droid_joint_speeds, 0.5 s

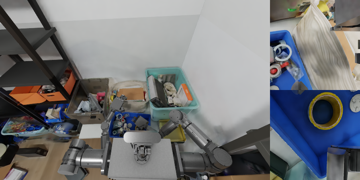R joints -7 121 -47 -84 -1 66 111, 356 5 106, 2 -13 -99, -95 -31 2, 124, tips -61 -29 152, -104 -171 146, -80 -192 142, -6 -90 64. L joints -82 -103 -95 114 -68 -33 -95, 520 191 242, 18 -15 -97, 98 5 18, 117, tips -61 52 145, -88 181 129, -68 210 124, -11 105 33. Camera -111 8 1214, 66 5 -75, 3 -100 -3

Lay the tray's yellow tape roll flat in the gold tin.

[-0.05, -0.01, -0.02, 0.02, -0.05, -0.02, -0.01, 0.11, 0.000, -0.015, -0.002, 0.013, 0.018, 0.003, 0.014, 0.020, 0.004, 0.000, 0.000, 0.000, 0.00, 0.00, 0.00, 0.00, 0.00, 0.00, 0.00, 0.06, 0.000, 0.000, 0.000, -0.001, 0.002, 0.000, 0.000, 0.000, 0.000, 0.000, 0.000, 0.000]
